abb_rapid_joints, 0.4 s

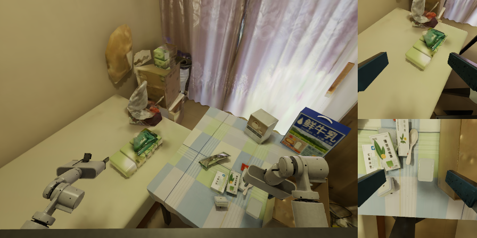R joints -89 90 93 -113 -6 104 27, 367 -352 186, 18 -11 -98, -53 -85 0, 94. L joints -82 -89 105 -98 20 43 -21, 530 417 188, 76 1 -65, -2 -100 -4, 94. Torso joints 425. Base. Camera 57 -2 949, 71 0 -71, 0 -100 0
T_ROB_R: MoveAbsJ [-89.3,89.6,93.4,-113.5,-5.6,103.6,26.9], vmax, fine, tool0;
T_ROB_R: g_MoveTo 94.0;
T_ROB_L: MoveAbsJ [-81.6,-89.4,105.3,-98.0,19.6,42.6,-21.2], vmax, fine, tool0;
T_ROB_L: g_MoveTo 94.0;
Set_torso [424.7];
Set_base [0.0,0.0,0.0];

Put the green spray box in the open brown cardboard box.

Set_base [19.7,-5.3,1.7];
